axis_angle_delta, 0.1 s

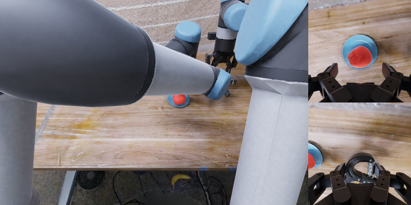R 660 -236 120, -21 -2 -98, 9 -100 0, 56. L 594 -63 87, 17 -2 -98, -13 -99 -1, 85. Camera 14 40 632, 69 1 -73, 0 -100 -1

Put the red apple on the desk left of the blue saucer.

right position: 0.0 0.0 -1.2; gripper: 1.6
left position: 0.2 -0.2 -0.8; rotation: -0.64 -0.72 -0.27 0.1; gripper: 8.5
